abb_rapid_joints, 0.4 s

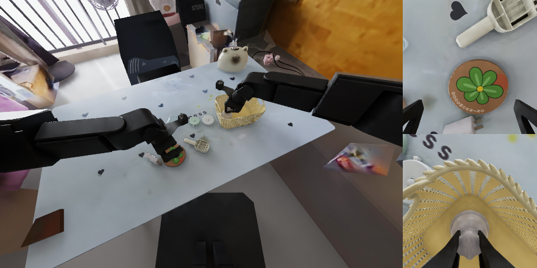R joints -61 31 84 -81 -65 7 58, 603 -89 48, 17 29 -94, 86 -52 0, 19. L joints 54 -48 -90 122 58 23 -71, 419 150 69, 11 -13 -99, -82 -58 -2, 99. Torso joints 100. Base. Camera 217 24 502, 50 2 -87, -1 -100 -2
T_ROB_R: MoveAbsJ [-61.5,30.6,84.2,-80.8,-65.4,7.4,57.7], vmax, fine, tool0;
T_ROB_R: g_MoveTo 18.5;
T_ROB_L: MoveAbsJ [54.5,-47.8,-89.8,122.5,58.1,22.6,-71.3], vmax, fine, tool0;
T_ROB_L: g_MoveTo 99.1;
Set_torso [100.0];
Set_base [0.0,0.0,0.0];

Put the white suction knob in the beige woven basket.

T_ROB_R: MoveAbsJ [-61.5,30.6,84.2,-80.5,-65.3,7.4,57.7], vmax, fine, tool0;
T_ROB_R: g_MoveTo 0.0;
T_ROB_L: MoveAbsJ [54.5,-47.2,-90.4,122.8,58.1,22.6,-71.2], vmax, fine, tool0;
T_ROB_L: g_MoveTo 99.0;
